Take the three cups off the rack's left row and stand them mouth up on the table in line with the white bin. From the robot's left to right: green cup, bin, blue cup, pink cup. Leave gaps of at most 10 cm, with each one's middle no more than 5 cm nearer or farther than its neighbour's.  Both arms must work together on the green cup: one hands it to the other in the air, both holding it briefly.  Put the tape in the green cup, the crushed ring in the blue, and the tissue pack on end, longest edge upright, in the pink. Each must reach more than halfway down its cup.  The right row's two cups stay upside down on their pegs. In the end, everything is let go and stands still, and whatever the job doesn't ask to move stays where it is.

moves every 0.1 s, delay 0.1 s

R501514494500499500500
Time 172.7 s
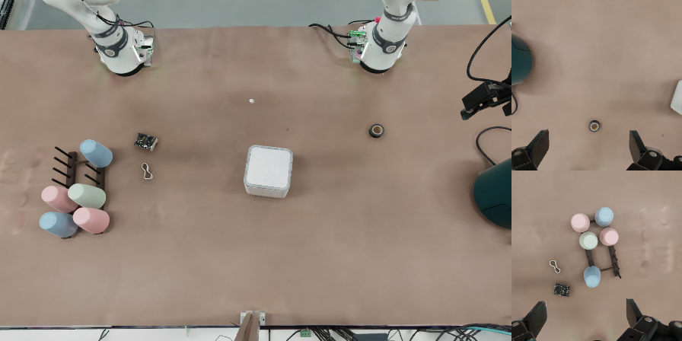C569 R355638331497600505400497506084e360595443 L618644335498600501401498488085e624593453

R503528488500497500500
R504536484499496500500
R505543481499495499500
R506545481499495499500
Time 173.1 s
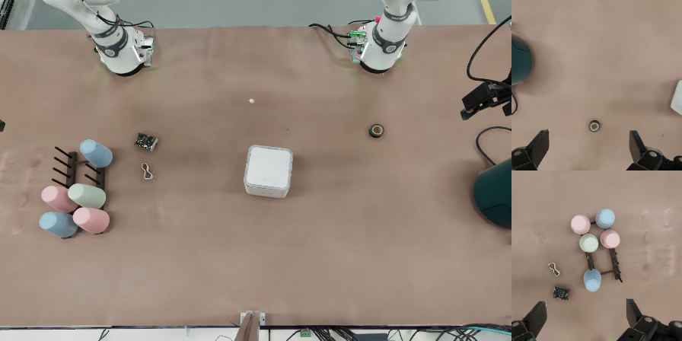C569 R355645328497600505400497505084e361596442 L618644335498600501401498488085e624593453

R506541483499495499500
R507541483498495499500
R508540483498494499500
R508539483498494499500
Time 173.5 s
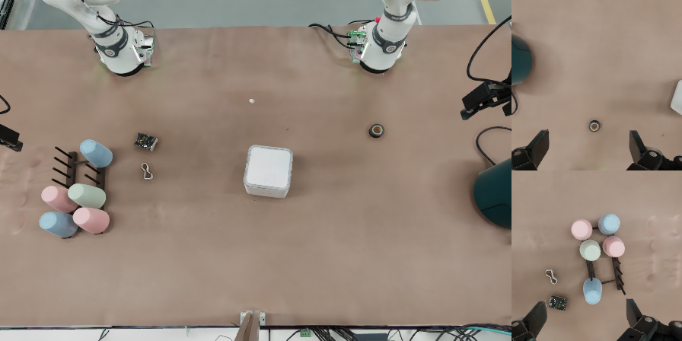C569 R356659323497600505400497501084e361597439 L618644335498600501401498488085e624593453

R508540483498494498500
R508541482498494498500
R508539482499494498500
R509540482499495498500
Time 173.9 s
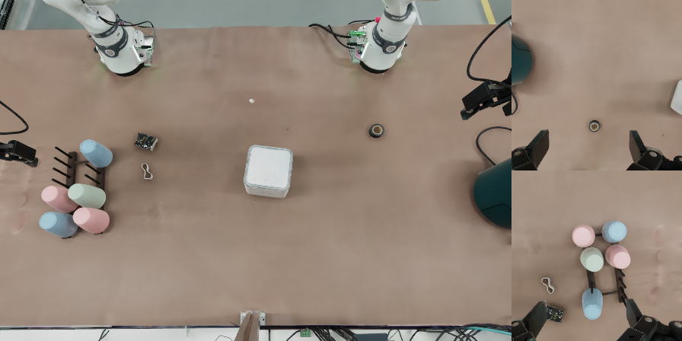C569 R357671318497600504400497496084e361598435 L618644335498600501401498488085e624593453

R509541480499495498500
R509540480498495498500
R510541480498494497500
R510542480498494497500
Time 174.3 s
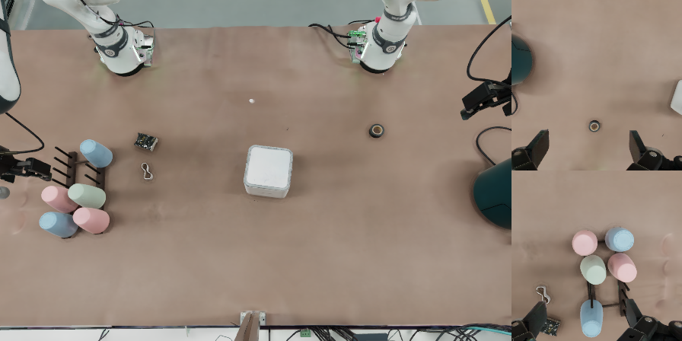C569 R358684312497600503400497492084e362601430 L618644335498600501401498488085e624593453

R510540481498495497500
R510541480498495497500
R510540480498495497500
R510538481499495497500
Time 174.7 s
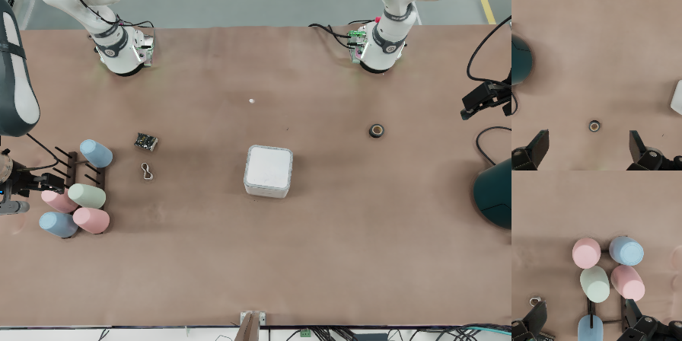C569 R359697307497600502401497488084e362605424 L618644335498600501401498488085e624593453

R508527485499496497500
R508522486499496497500
R508517486498497497500
R508514486498497497500
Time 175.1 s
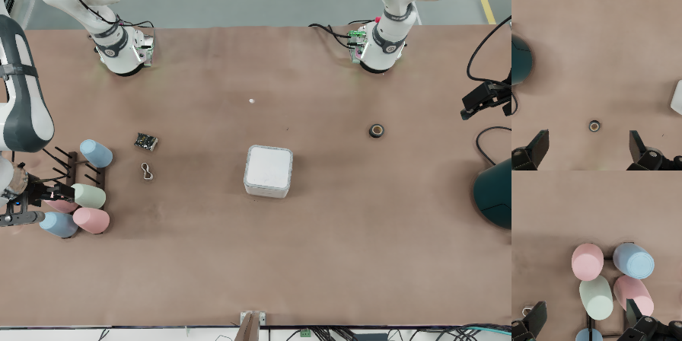C569 R360708304497600502401498485084e362608419 L618644335498600501401498488085e624593453

R507512486498497497500
R507511487499497497500
R507509487499498497500
R507507487498498497500
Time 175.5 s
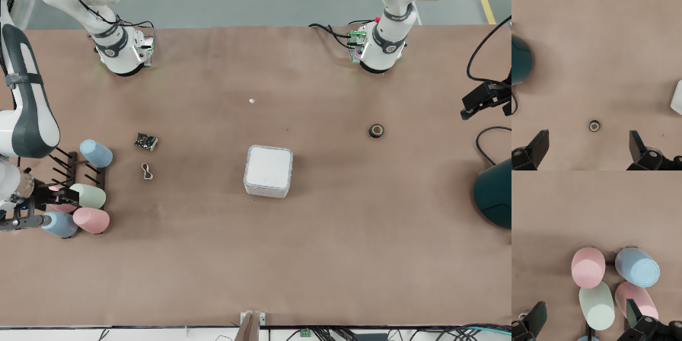C569 R361712302498600502401498483084e362610417 L618644335498600501401498488085e624593453

R506506487498498497500
R506506488498498497500
R506505489499498497500
R506503490499498497500
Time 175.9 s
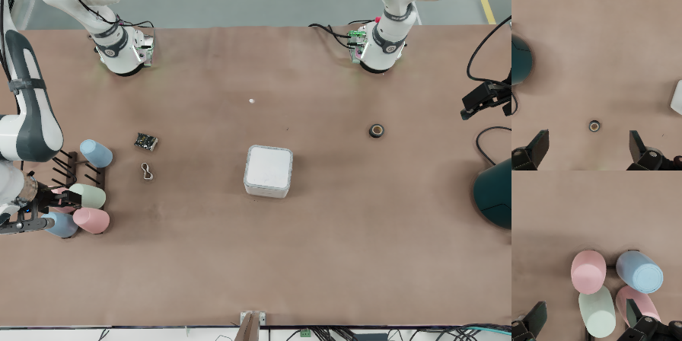C569 R361715301498600501402498482084e362611416 L618644335498600501401498488085e624593453

R506501490499498497500
R506499491499499497500
R505498491499499498500
R505498492499499498500
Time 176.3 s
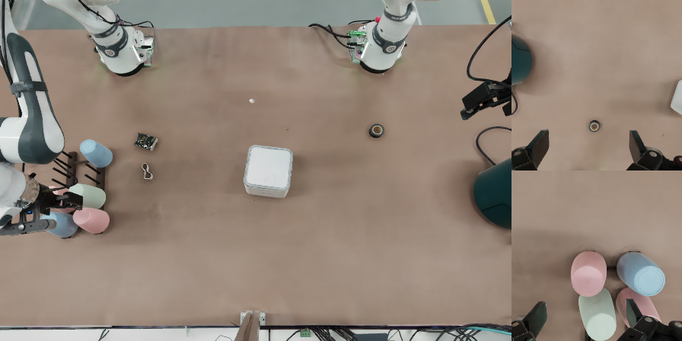C569 R361716301498600501402498482084e363612415 L618644335498600501401498488085e624593453

R505498492
R505499494
R503500496
R501500498
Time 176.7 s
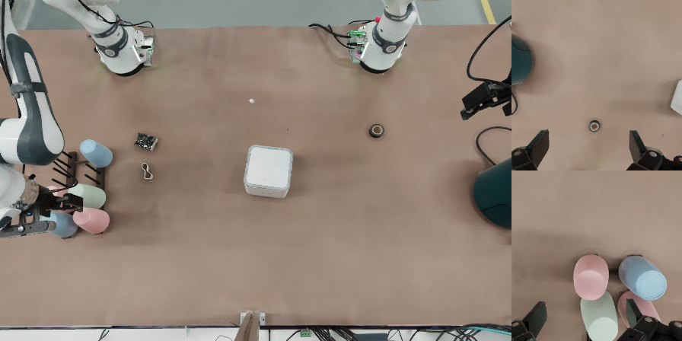C569 R363716299499600500402499481084e363612414 L618644335498600501401498488085e624593453

hold
hold
hold
R499499502
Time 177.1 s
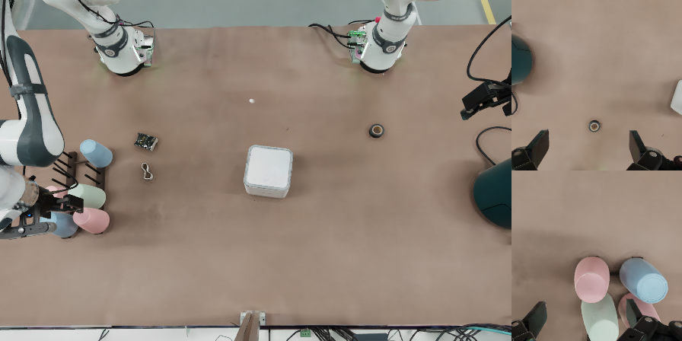C569 R363716298499600501402500481084e363613413 L618644335498600501401498488085e624593453

R499499502
R499499502
R499499502
R500499502
R500499502
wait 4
R500514502500500499493
R499529503500500500493
R498535504499500500493
R498546503
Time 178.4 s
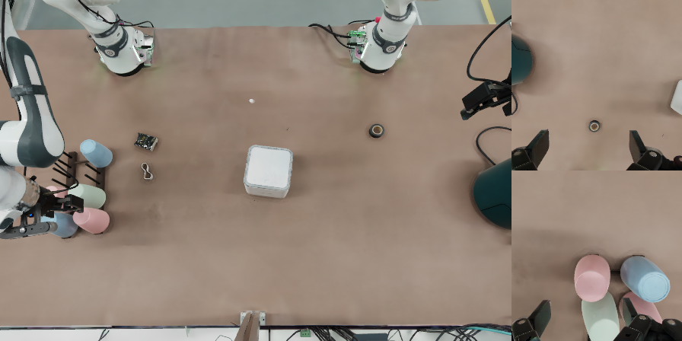C569 R363718299500600502402500481077e362613413 L618644335498600501401498488085e624593453

R499548502
R499545501
R499532500
R500526499
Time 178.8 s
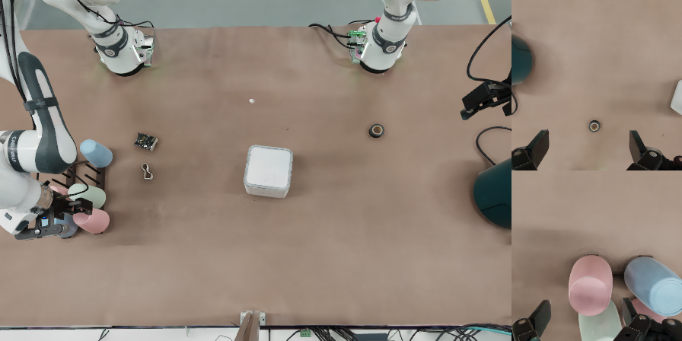C569 R362732300500600502402500481077e362616410 L618644335498600501401498488085e624593453

R500522499
R500521499
R500520500
R500519500
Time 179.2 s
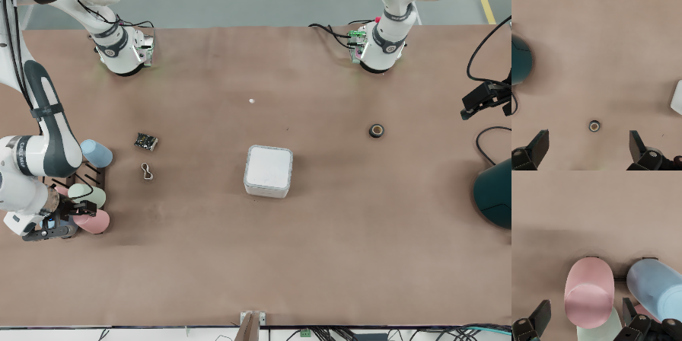C569 R362736300500600502402500481077e362618408 L618644335498600501401498488085e624593453

R500517499
R500516499
R500516499
R500516499
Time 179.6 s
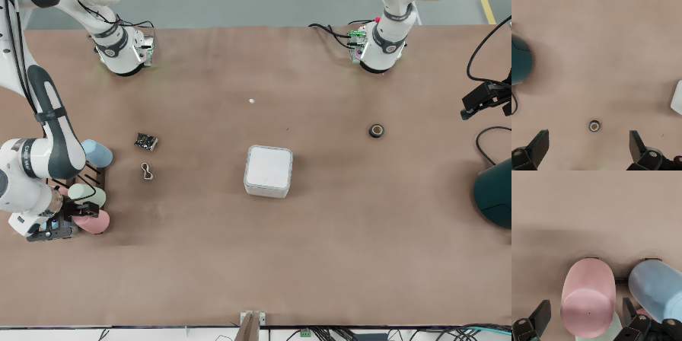C569 R362740300500600502402500481077e362620407 L618644335498600501401498488085e624593453

R500513499
R501510500
R501508500
R501506500
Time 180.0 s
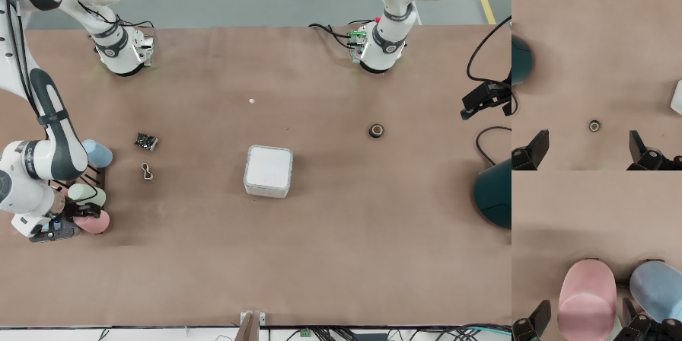C569 R362742300500600502402500481077e362621406 L618644335498600501401498488085e624593453

R500506500
R500506500
R500505501
R500503501
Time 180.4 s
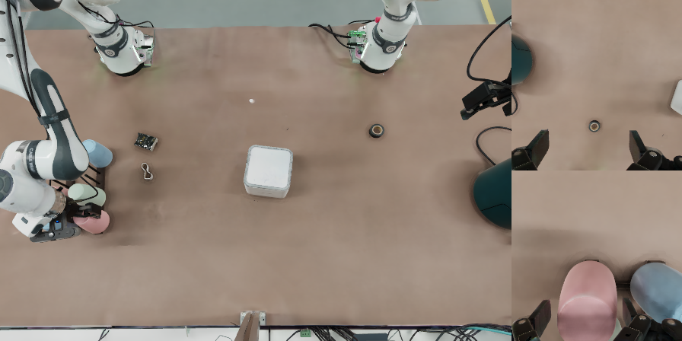C569 R362743300500600500402500481077e362621406 L618644335498600501401498488085e624593453

hold
hold
hold
hold
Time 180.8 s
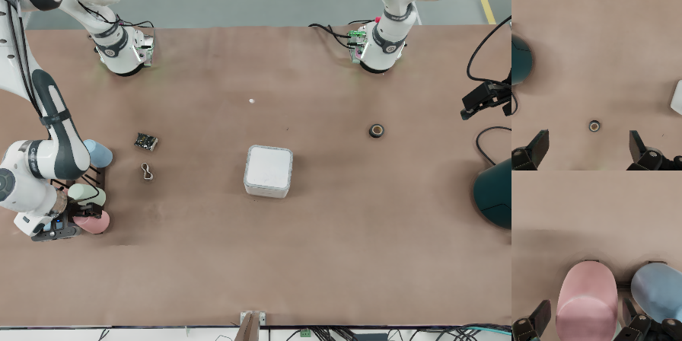C569 R362744300500600500402500481077e362621406 L618644335498600501401498488085e624593453

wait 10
R500499500501500500460 L500500500500500500460
R500499500501500500460 L500500500500500500460
R500499500501500500460 L500500500500500500460
R500499500501500500460 L500500500500500500472
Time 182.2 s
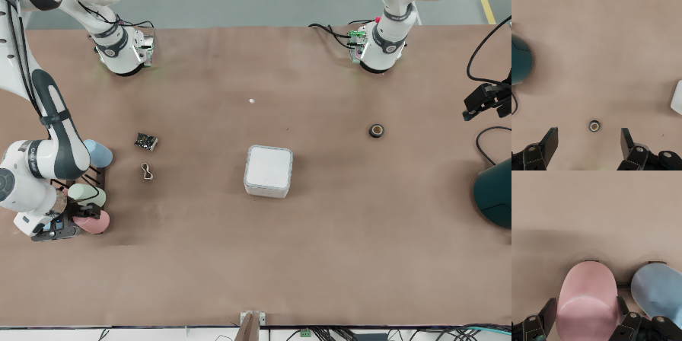C569 R362744300500600500402500481065e362621406 L618644335498600501401498488061e624593453

R500499500501500500460 L500500500500500500487
R500499500501500500460
hold
hold
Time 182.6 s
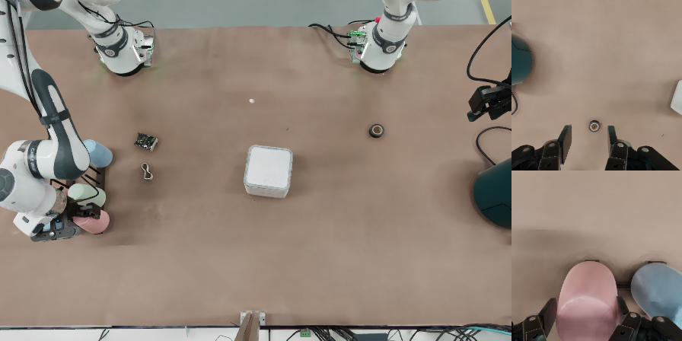C569 R362744300500600500402500481065e362621406 L618644335498600501401498488040e624593453

hold
hold
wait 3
R500487500 L485504502500501504500
R500472500 L471509503500501507500
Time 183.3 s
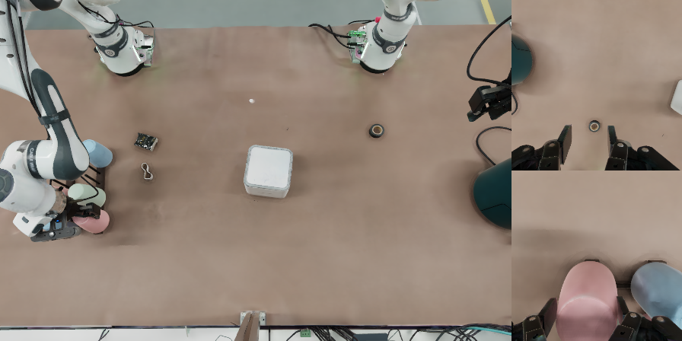C569 R362743300500600501402500481065e362620406 L618644335498600501401498488040e624593453

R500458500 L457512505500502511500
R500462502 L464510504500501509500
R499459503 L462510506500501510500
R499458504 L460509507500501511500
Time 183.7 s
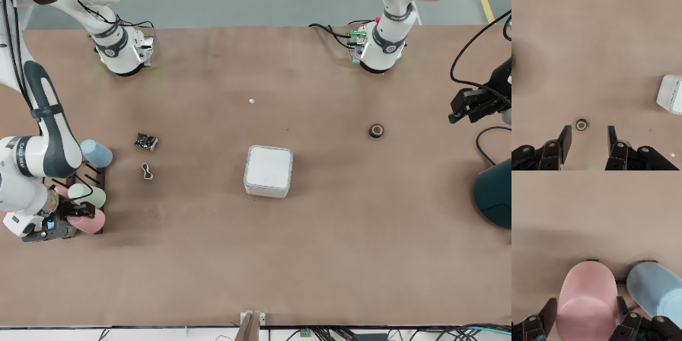C569 R362733299500600501402500481065e362617409 L607648335490599502401490490040e624593453

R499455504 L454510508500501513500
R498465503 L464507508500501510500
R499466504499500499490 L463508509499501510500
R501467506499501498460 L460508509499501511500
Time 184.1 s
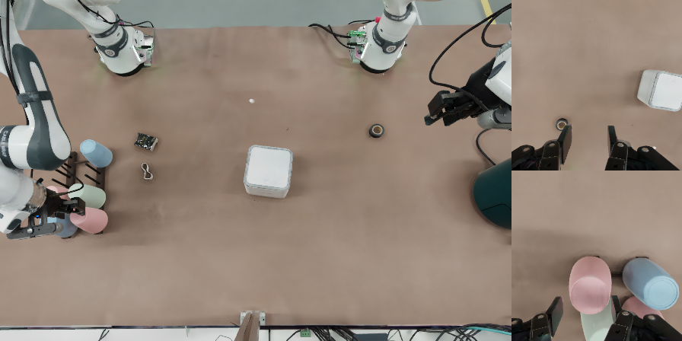C569 R363721299500600500402500480042e362613413 L596652336480598504402480492040e623593453

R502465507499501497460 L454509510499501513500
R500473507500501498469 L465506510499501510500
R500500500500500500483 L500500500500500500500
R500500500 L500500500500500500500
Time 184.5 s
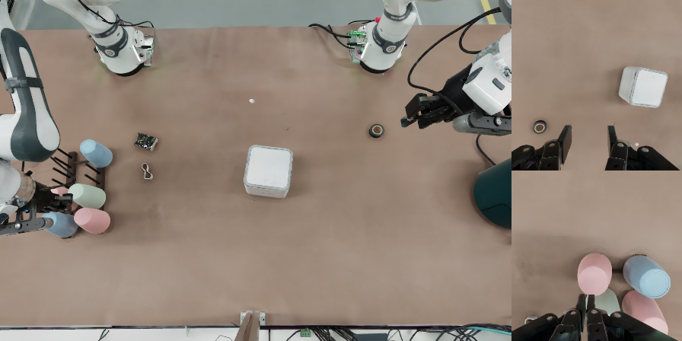C569 R364712300503600500402503481000e362611416 L586655337472596505404472493040e622593453

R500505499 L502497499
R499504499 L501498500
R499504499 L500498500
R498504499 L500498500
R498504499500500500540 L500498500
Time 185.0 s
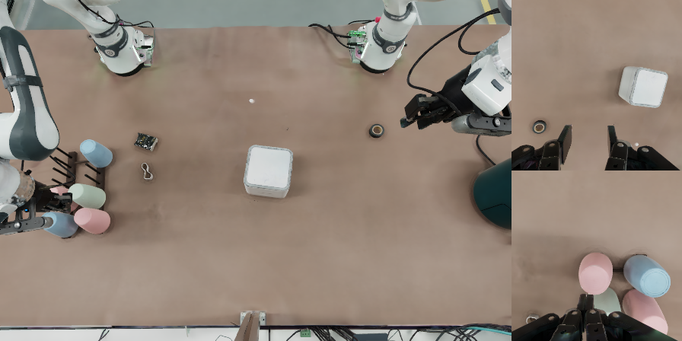C569 R364713300503600500402503481000e362611416 L587655336472596504404472492040e622593453

R498504499500500500540 L500498500
R498504499500500500540 L500498500
R498504499500500500540 L500498500
R499503499500500500540 L500498500
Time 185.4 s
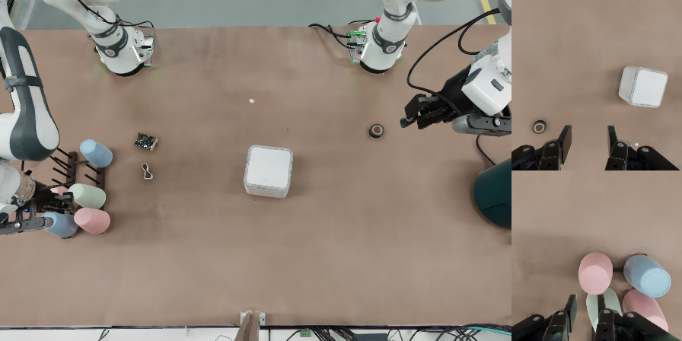C569 R364713300503600500402503481029e362611416 L587655336472596504404472492040e622593453

R499501498499500500540 L500498500
R500500498499500500531 L500498500
R500499498499500500520 L500498500
R500499498499500500508
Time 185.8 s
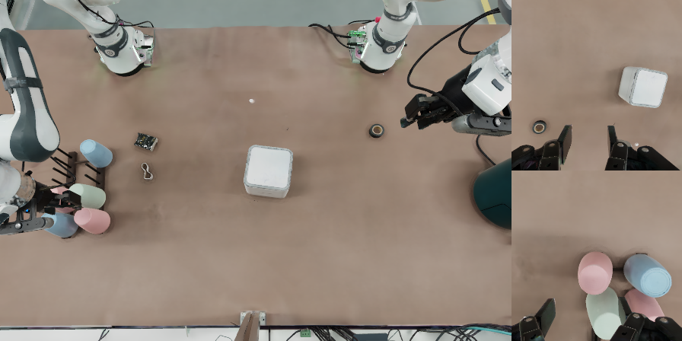C569 R364714301503600501402503481077e362611416 L587655336472596504404472492040e622593453

R500499498
hold
hold
hold
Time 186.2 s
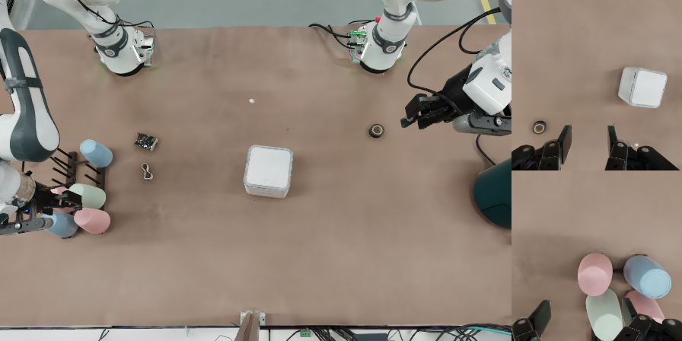C569 R364714300503600500402503481078e362611416 L587655336472596504404472492040e622593453

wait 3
R499515500500500501500
R498530499
R497540499500500502500
R497550499501500503500
R497551500501500503500
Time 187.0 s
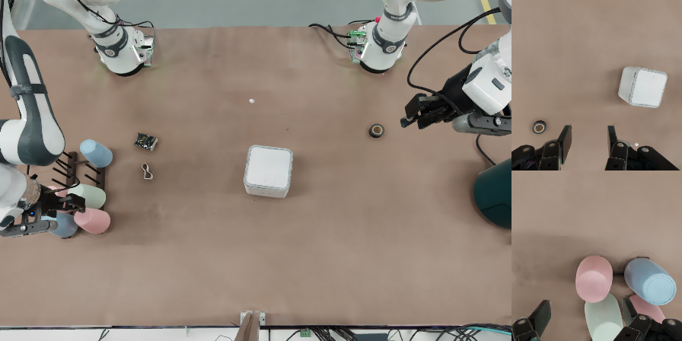C569 R364720299503600499402503481078e362613414 L586655336472596504404472492040e622593453

R497547500501500503500
R498533501
R499526501
R499520502
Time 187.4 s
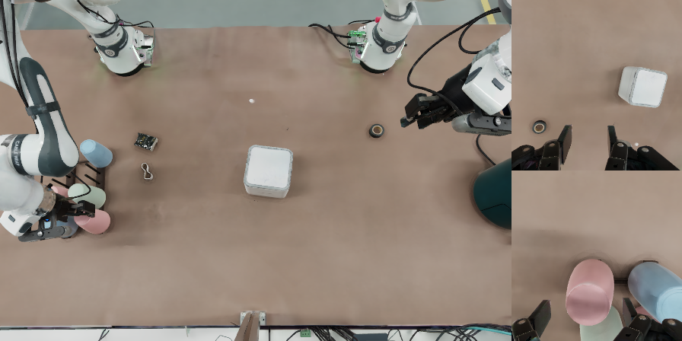C569 R363734299502600500402502481078e362618409 L586655336472596504404472492040e622593453

R499518502
R499517502
R499516503
R499515503
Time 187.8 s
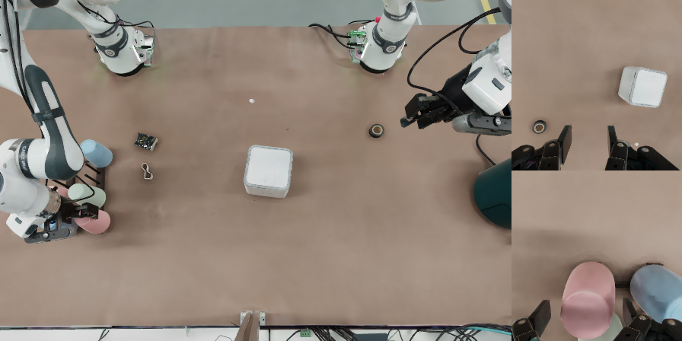C569 R363739298502600500402502481078e362620407 L586655336472596504404472492040e622593453

R499514503
R499513503
R500512503
R500511503
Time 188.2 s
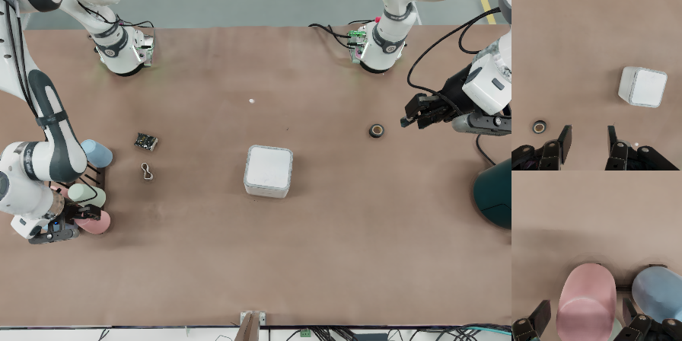C569 R363742298502600500402502481078e362621406 L586655336472596504404472492040e622593453

R500508503
R499505503
R499503503
R499502503
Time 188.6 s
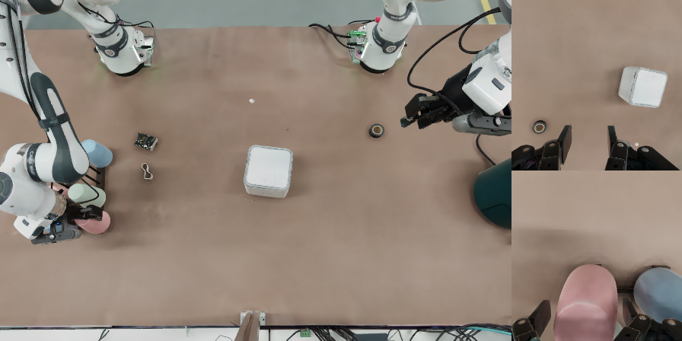C569 R363744298502600500402502481078e362622405 L587655336472596504404472493040e622593453

R499502503
R500501503
R500500502
hold
